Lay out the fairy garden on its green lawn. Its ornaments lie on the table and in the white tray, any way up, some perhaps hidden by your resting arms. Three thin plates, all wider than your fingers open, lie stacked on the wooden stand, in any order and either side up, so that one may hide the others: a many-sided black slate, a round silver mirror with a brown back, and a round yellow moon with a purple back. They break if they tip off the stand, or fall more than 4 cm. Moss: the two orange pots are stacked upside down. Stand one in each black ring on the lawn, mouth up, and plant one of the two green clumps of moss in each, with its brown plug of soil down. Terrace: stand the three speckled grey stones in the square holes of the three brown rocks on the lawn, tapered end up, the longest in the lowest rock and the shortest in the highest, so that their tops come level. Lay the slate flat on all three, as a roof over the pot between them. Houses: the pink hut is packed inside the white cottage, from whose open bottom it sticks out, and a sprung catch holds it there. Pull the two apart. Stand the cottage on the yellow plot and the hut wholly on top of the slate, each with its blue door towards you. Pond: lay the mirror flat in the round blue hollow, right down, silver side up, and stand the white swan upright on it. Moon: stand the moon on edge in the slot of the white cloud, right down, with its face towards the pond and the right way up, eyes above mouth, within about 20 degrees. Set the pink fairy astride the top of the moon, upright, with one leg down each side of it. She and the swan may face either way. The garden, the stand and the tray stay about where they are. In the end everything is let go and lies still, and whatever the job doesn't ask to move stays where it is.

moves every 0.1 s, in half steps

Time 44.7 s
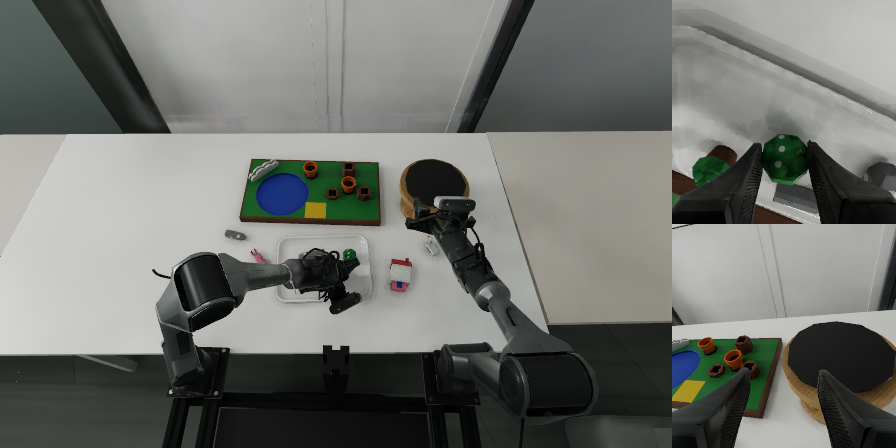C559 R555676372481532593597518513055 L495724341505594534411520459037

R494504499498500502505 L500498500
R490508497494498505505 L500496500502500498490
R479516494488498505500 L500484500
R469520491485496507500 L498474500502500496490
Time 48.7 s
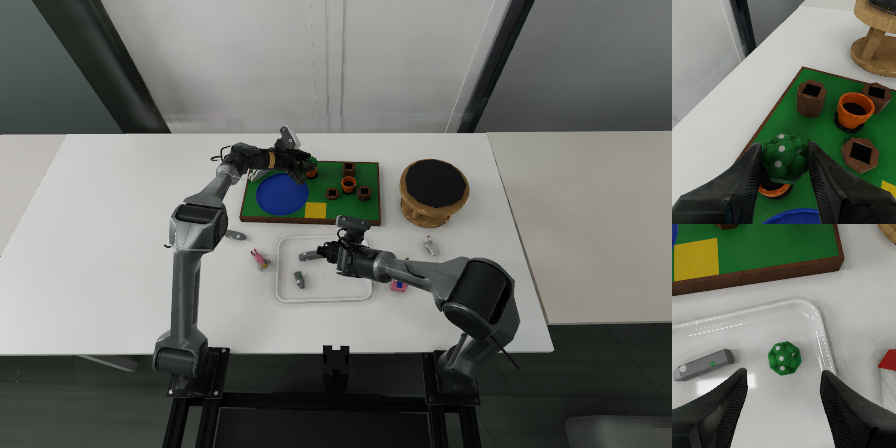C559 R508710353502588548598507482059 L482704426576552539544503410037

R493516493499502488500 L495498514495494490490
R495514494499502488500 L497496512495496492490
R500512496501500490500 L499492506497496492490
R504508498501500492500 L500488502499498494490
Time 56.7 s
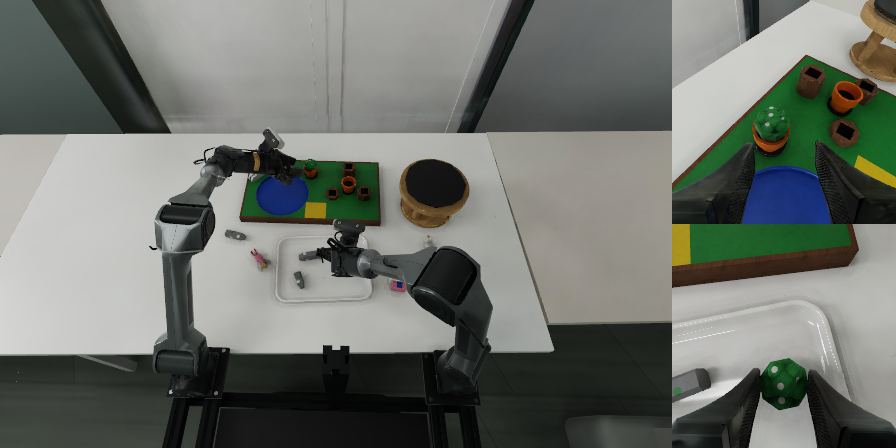C559 R509721358509587549598500481037 L472704420575556536552484416049

R503446510500502502490 L507506437454484504500
R510446523500506502490 L508504433454482506500
R519452534498510502490 L506502431454480506500
R524462548500512502490 L506500431455478508495
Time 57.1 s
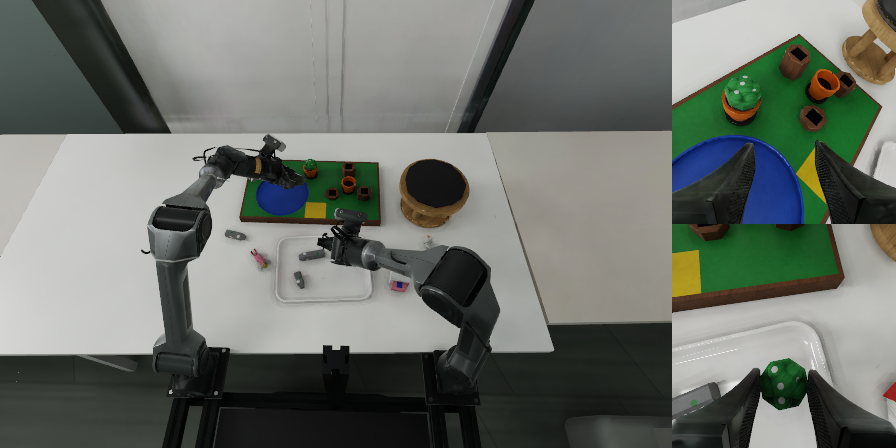C559 R511714363510587548598501478037 L473703410570566529561466429049

R527468558500512502490 L504500431457478508495
R524474568502510500490 L504500429457476510500
R521480574500508500490 L504498429459474512500
R515482577502504500490 L504498427461472513500
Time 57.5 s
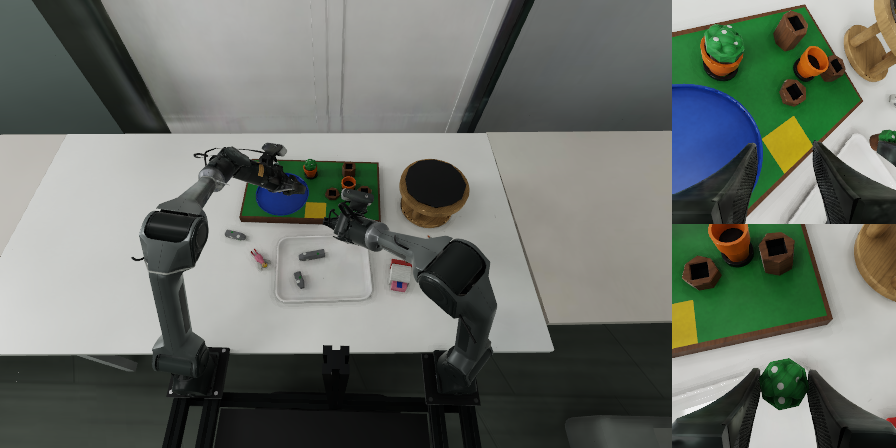C559 R514710375513586549596501473037 L473701398563575521572454448046

R511480579 L502498428461472515500
R505478580504498500490 L502500426463470517500
R499476580504494498490 L500500426465470517500
R495474579504490498490 L500502426468468519500
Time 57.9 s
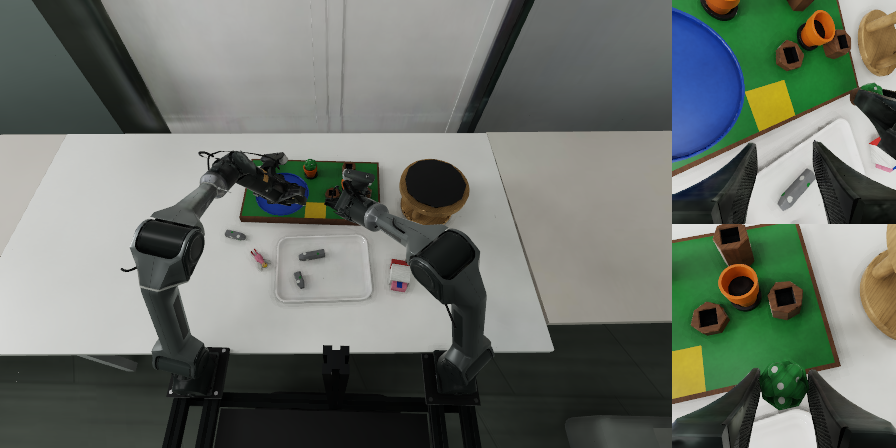C559 R515707389513585551597501474037 L474700386554583515583452471046

R491474579504488498490 L500504426470466521500
R487472579506486497490 L499508424472466523500
R483474580506484497490 L499510424472464525500
R481474576506482497490 L497514424476464524500
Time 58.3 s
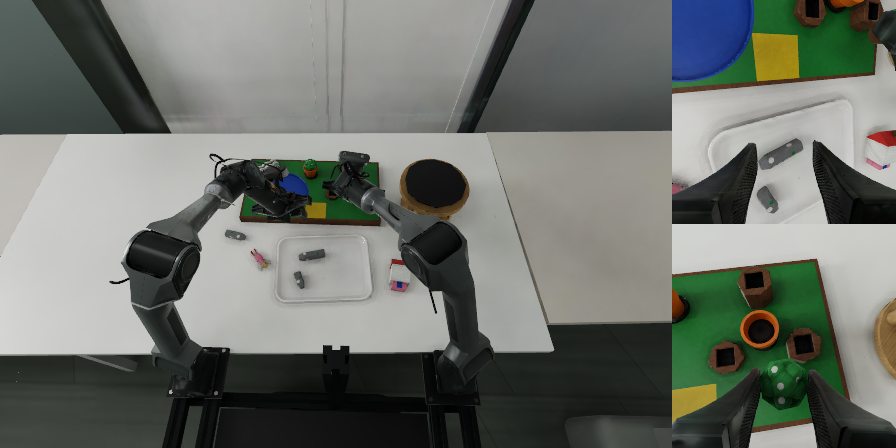C559 R513704402511583554598499482037 L474700373541591509591459495046

R478476574504480498490 L497518422476464526500
R479482562502480500490 L497526422478464528500
R480488550498482502490 L497530422483464532500
R485496533496484504490 L496538428485468531500
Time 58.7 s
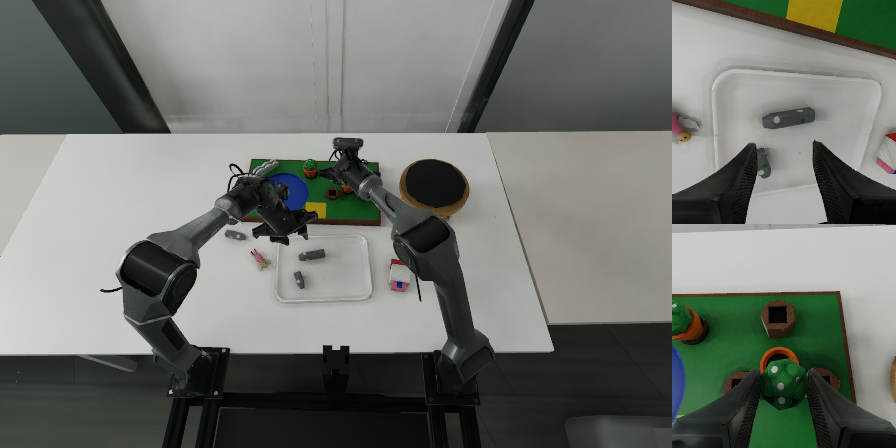C559 R510702412506583556600498491037 L474703361528596504595472516046

R488500521494488505490 L495538438488472529500
R489500515495490506490 L494534450492478527500
R493502509496494504490 L495530462496484522500
R496502504 L496526472500488520500
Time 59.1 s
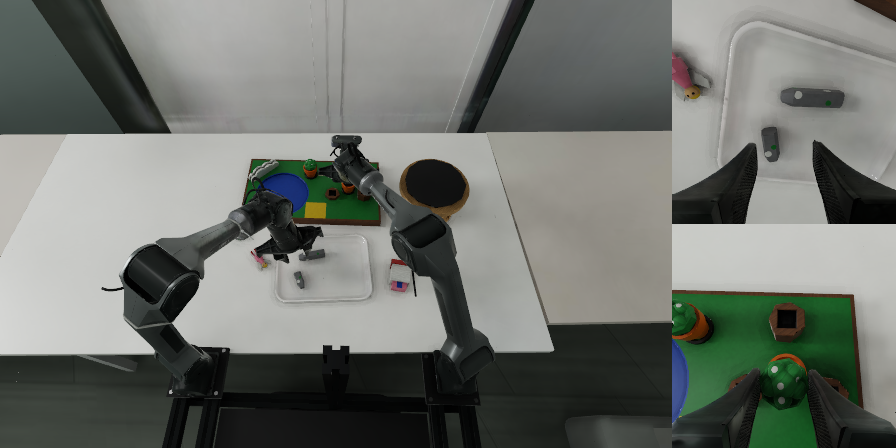C559 R508704414502585552600500497037 L474708350513599501594488531046

R498502502498500504490 L496522478499490516500
R498500502 L497520484501492514500
R500500502 L497518486501494512500
R500498502 L497518488501496512500
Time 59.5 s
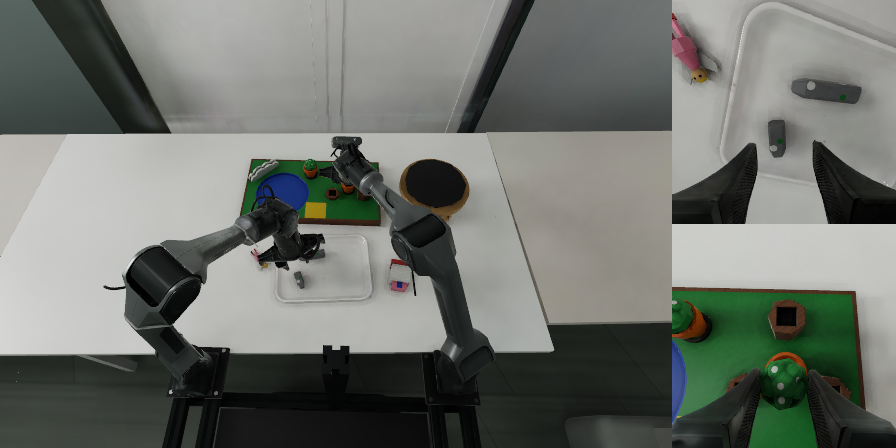C559 R508705414502586552600500497037 L474710347507600501593493535046

R500500502498498502490 L497518490499496510500
R498500502 L497520490499496510500
R498500502 L495520490499498510500
R498496502 L495520494499500510500
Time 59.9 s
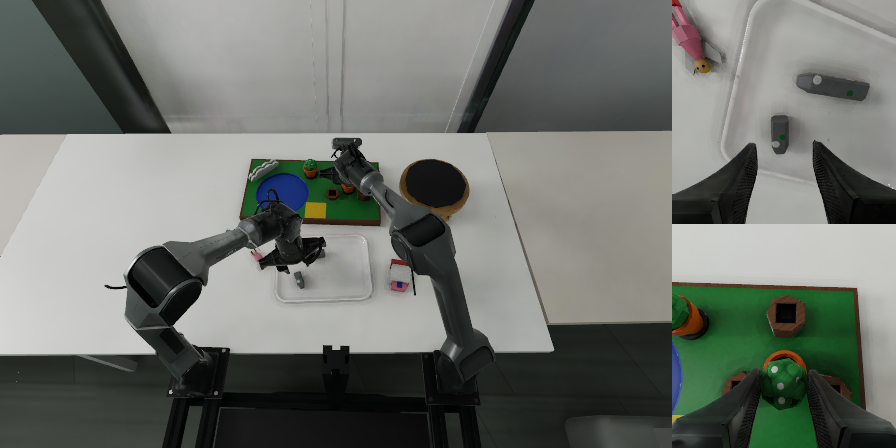C559 R509706414502586550600499497037 L474711345504600500592496538046

R498492504 L496516498499500508500
R498492504 L496514500501500506500
R498492502 L496514502
R496492502 L496512502
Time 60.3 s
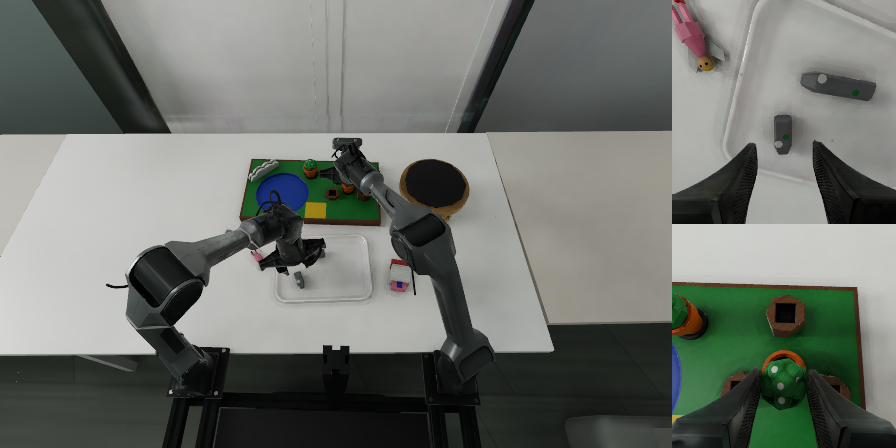C559 R509706414502587550600500497037 L474712344502600500592498538046

R496492502 L498510502
R496492502 L500506502
R498492502 L500504502
R498492502
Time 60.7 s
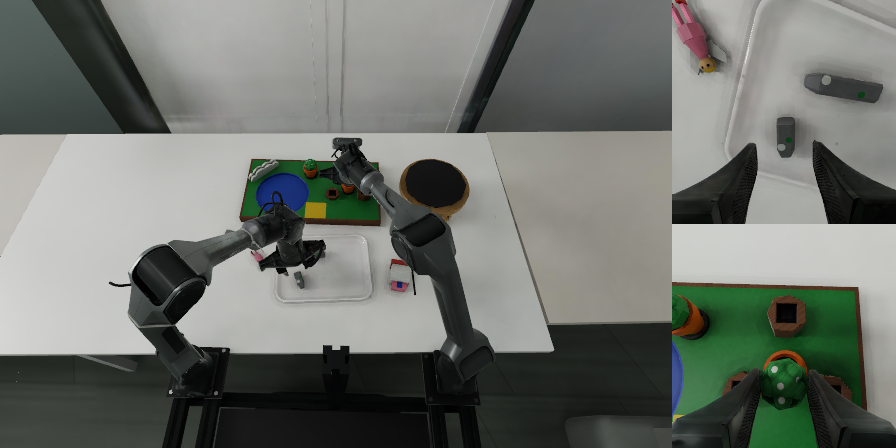C559 R509706414501587550600500498037 L473713344501600500593500538046

R498494502
R500496502
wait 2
R500502504
R501504506
R501508508500502500490
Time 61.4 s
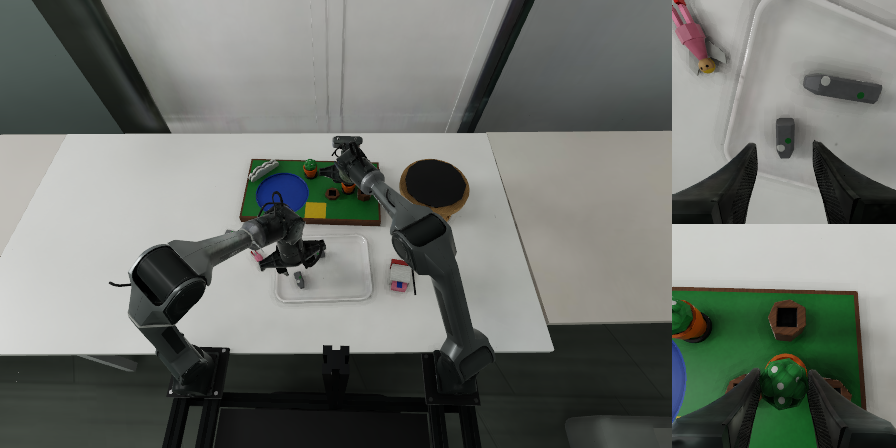C559 R509705415500586551600501498037 L474713344501600500593499538046

R503514508
R503522506
R502528504
R502530502496502498490
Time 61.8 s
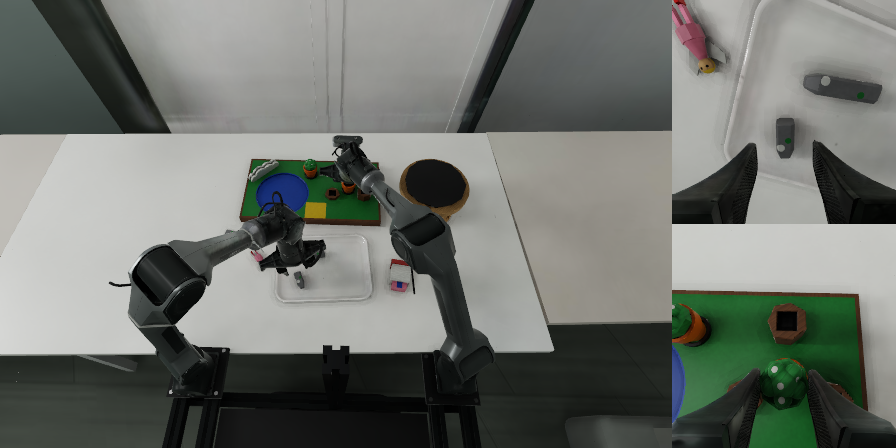C559 R509706416500586551600501497037 L474713344501600500593499538046

R502528500496502496490
R502528500496502496490
R502528500494502497490
R502524500
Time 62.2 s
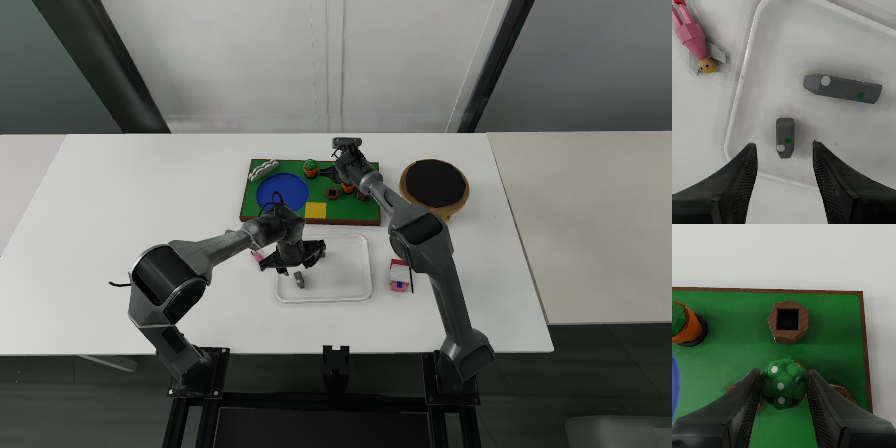C559 R508708416501586551600501497037 L474713344501600500593499538046

R504520498
R504518496
R503516494
R504516496
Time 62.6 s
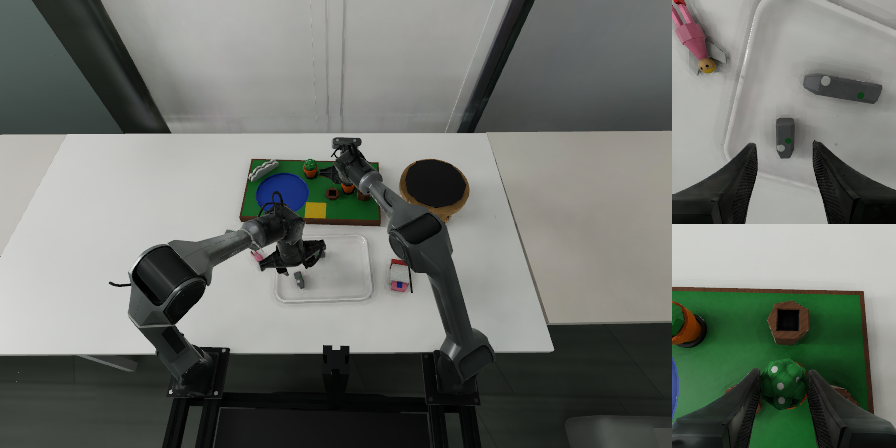C559 R508709417501586550600501497037 L474713344501600500593499538046

R504516496
R504514496
R502508496
R502504498
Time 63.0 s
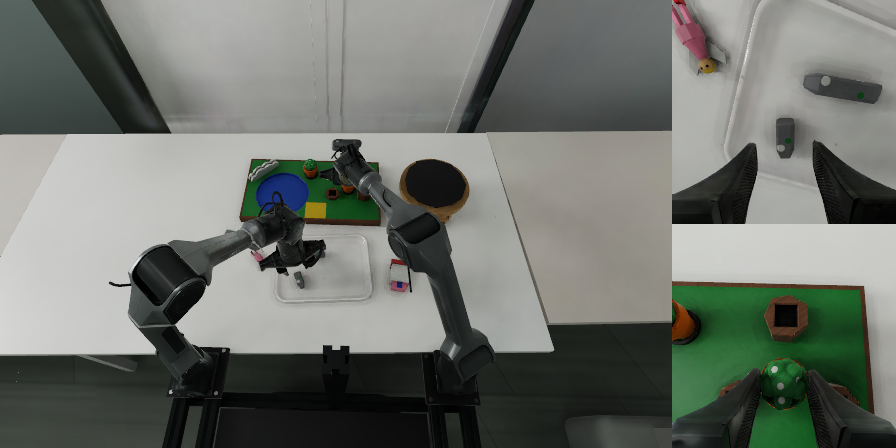C559 R509710416502587549600499497037 L474713344501600500593499538046

hold
hold
R500502498500500500514 L502526502
R500502498500500500514 L502550502
R500500498500500500510 L502564502
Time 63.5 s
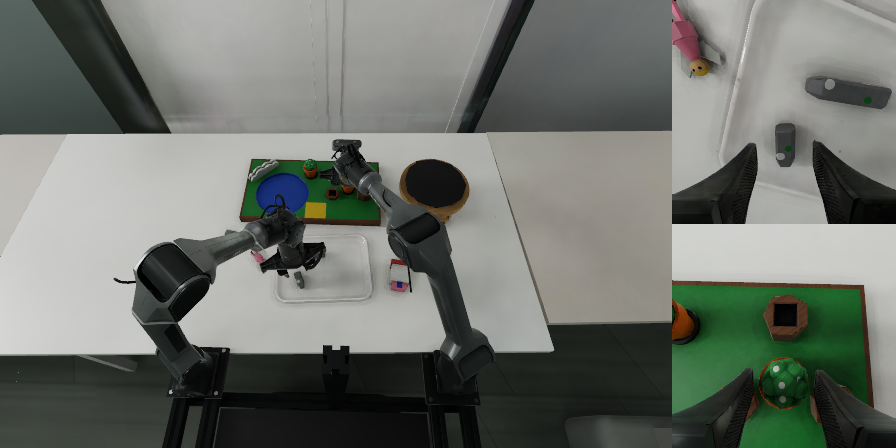C559 R509711416502587549600499497049 L473718345500600500593500538046

R500498498 L502564502
L504540504
R499484492 L504524502
R499472486 L504516502
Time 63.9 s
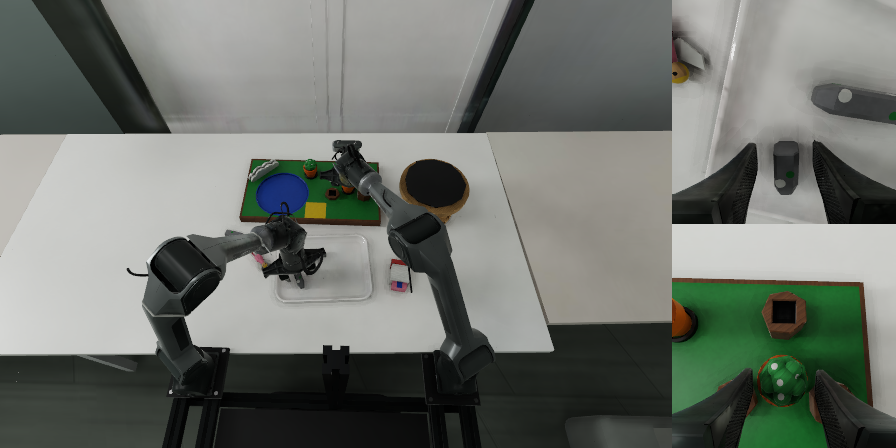C559 R509710415502588548600499496050 L473725345500600500592500538046

R497474488 L504510500
R497474486 L504506500
R497476484
R497478484
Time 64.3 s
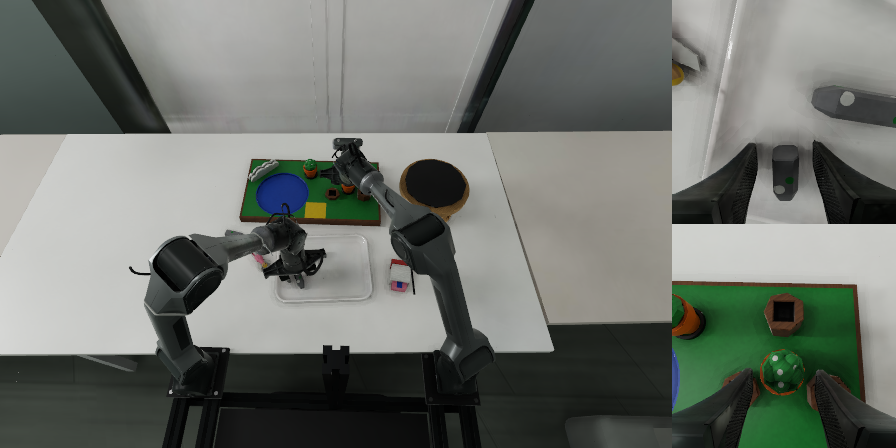C559 R509707414502587549600500496050 L473727345500600500592500538046

R497478486
R497480486
R497480486
R497480486
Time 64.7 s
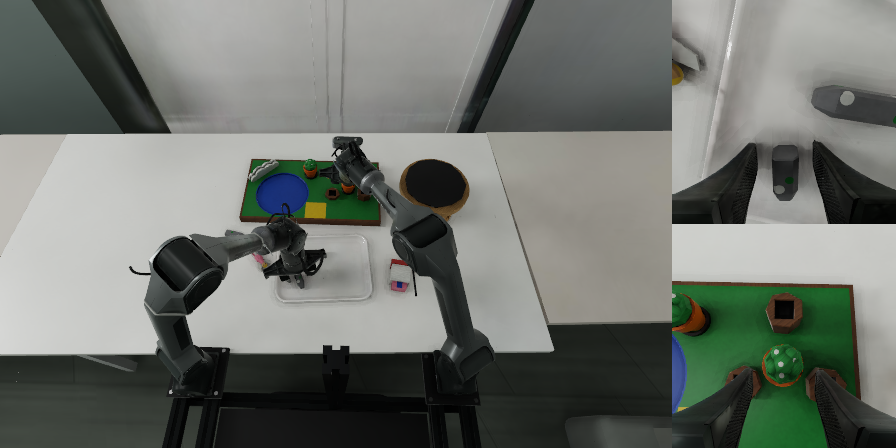C559 R509704412502587549600500496050 L474727345500600500593500538046

R497484488
R497490492
R497494494
R498496496
R498496496
R498496496
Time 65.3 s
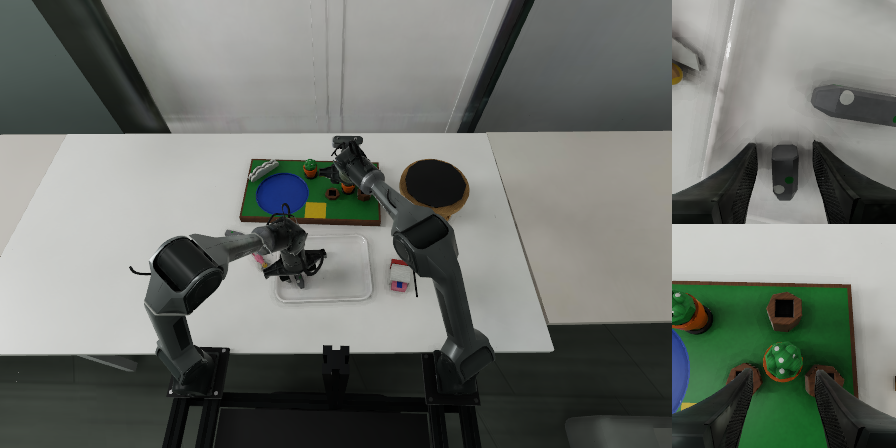C559 R509703411502587549600499496050 L474727345500600500593500538046

R498496496
R498496498
hold
hold
hold
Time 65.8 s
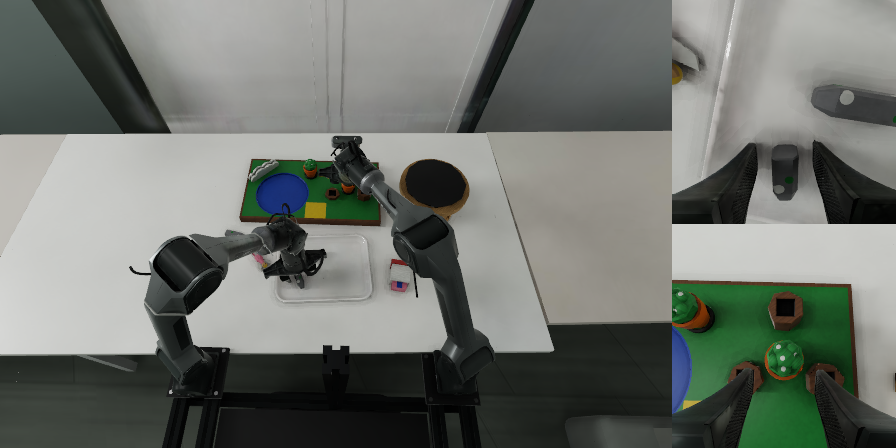C559 R509702411502587549600499497050 L474727345500600500593500538046

L500500500500500500463
L500500500500500500463
L500500500500500500478
L500500500500500500490
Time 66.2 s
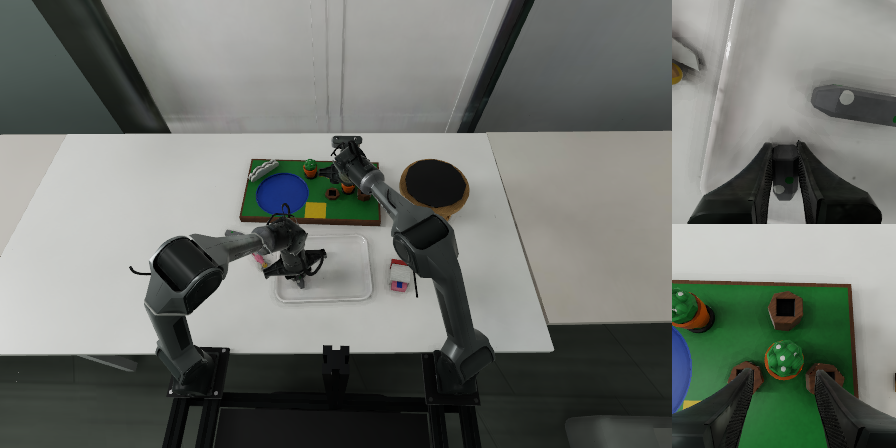C559 R509702411502587549600499497050 L474727345500600500593500538020

L500500500500500500490
L500500500500500500490
R512490503502502502500 L500498500
R525482508504504504500 L500494500
R545464508509506509500 L500486500502500498490
R559452509513508515500 L500476500504500498490
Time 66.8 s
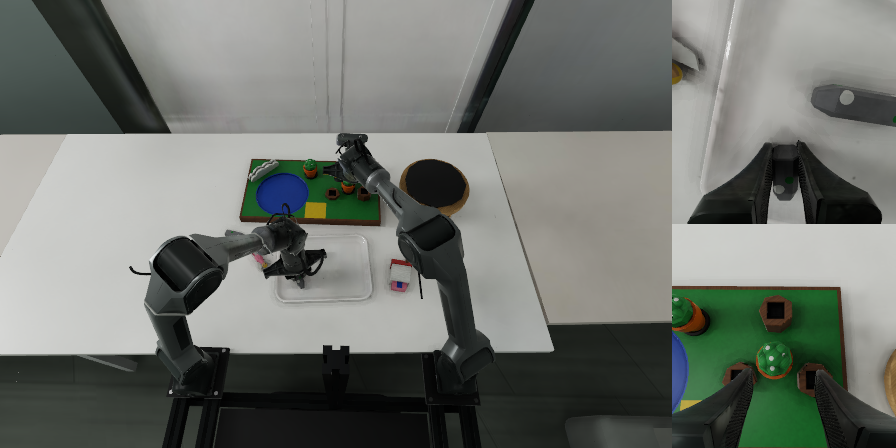C559 R511700411502587550600500495050 L474727345500600500593500538020

R562448497516506521500 L502458502
R559446487518504525500 L504444504502498496490
R548452474522500526500 L511438511495492492490
R539458466524498526500 L518436521493486489490
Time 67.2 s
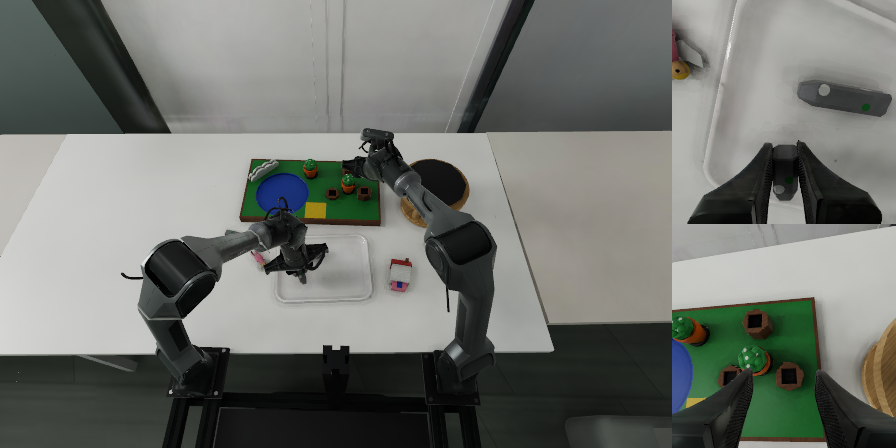C559 R523690407492581558599515492050 L476719346504600500592497540020

R529464461524498526500 L527442532490476481490
R523466462524500526500 L533448537490472477490
R519468460526500524500 L538456541490468473490
R517472460526500524500 L540462543488468473490
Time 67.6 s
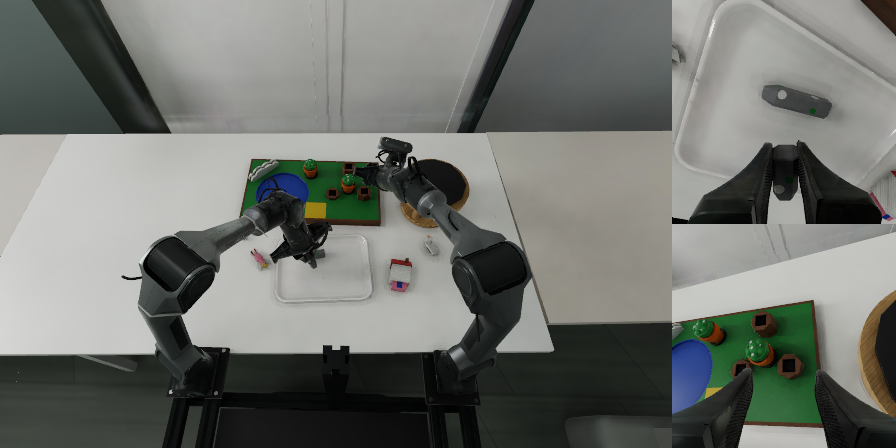C559 R527686400483573567596527494050 L481712352516599498585487552020

R514474459528500524490 L542464543485468471490
R512474459528502526490 L542464545485466471490
R508476459528502526494 L542464545485466471490
R506476459526502526500 L542462545485466471490
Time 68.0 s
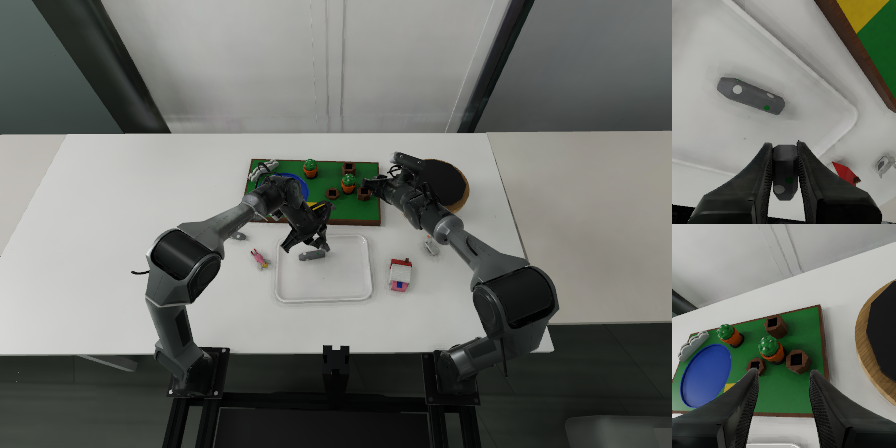C559 R529682390474559577591541500041 L490706361534594496569477568020

R504478457526502526500 L542462545485466471490
R502480456528502526500 L544462544485466471490
R496482456528502526500 L542462545485466469490
R492482457528502524500 L542460545487466469490
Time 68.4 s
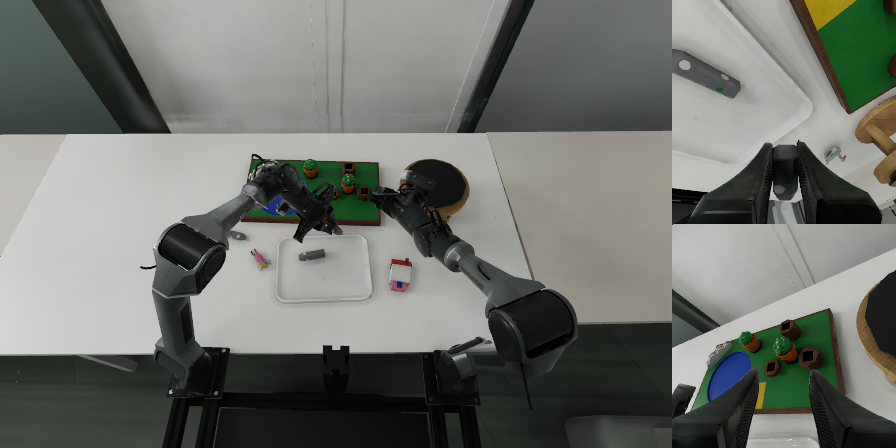C559 R530680383469546583586552504041 L496701368548588498554473580020

R482486455526502524500 L542460547487464469490
R474490456526502526500 L545458550487464469490
R463498469520502524500 L545458554487464469490
R458502482516504521500 L545456554489464469490
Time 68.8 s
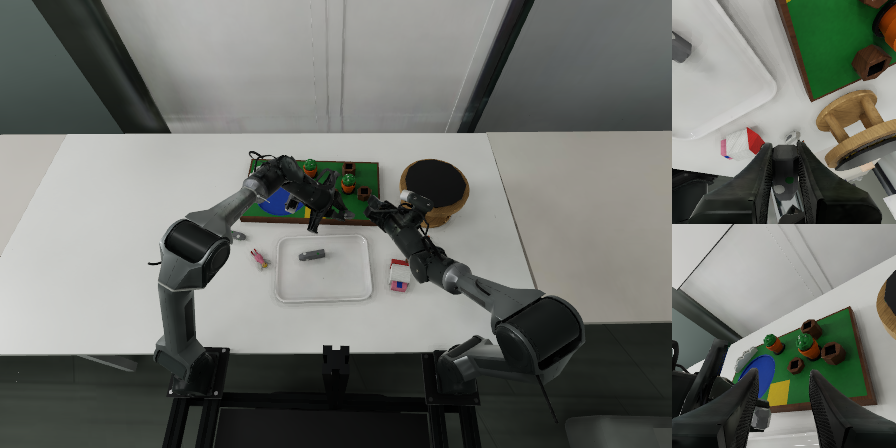C559 R524679374463529588576564511041 L505696376563577502531472591020

R457510508511504515500 L541458553489466471490
R462518525505504510500 L534462547492470475490
R474516526502504504500 L521472534494478482490
R481506532 L512478525495484488490
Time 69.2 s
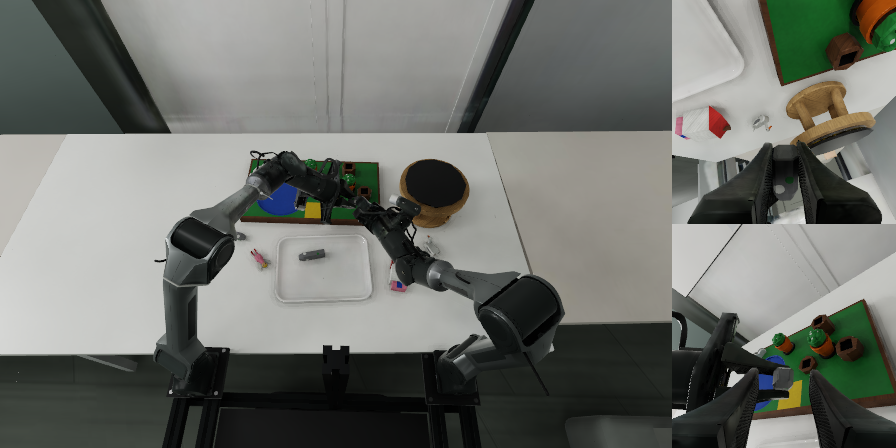C559 R518683376463526589573567511041 L510691382571570509514473595020

R485502533 L508482517497490490490
R487502533 L505484516497492492490
R490502529 L503486514497492494490
R494502525 L499488510500494496490
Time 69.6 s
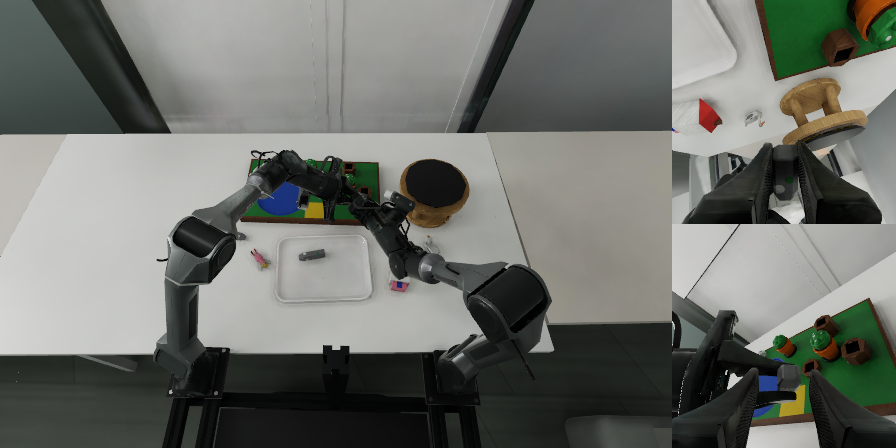C559 R516684380463526589573568510041 L511691384573568510510475596020

R496500524 L499490508
R496500524 L497490506
R494500525 L497492506
R494500525 L496492504
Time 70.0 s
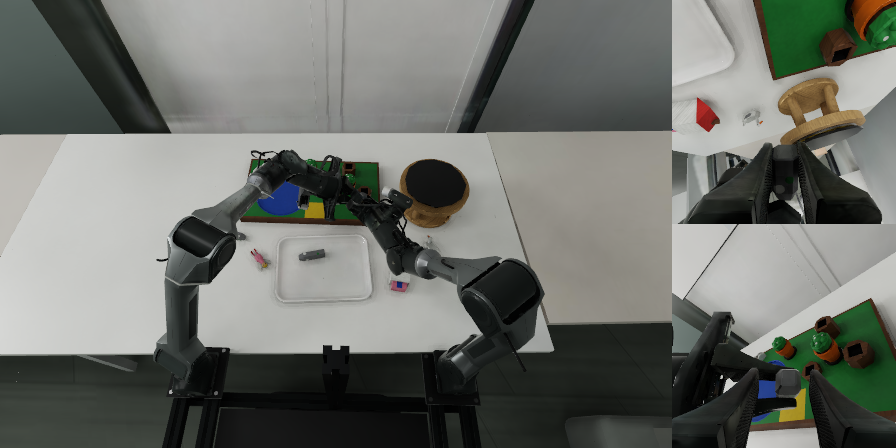C559 R515684383463526589573568510041 L511690384573567511509474596020

R496498520 L496492504
R499498516 L498494504
R501498510 L498494502
R501498510 L500494500
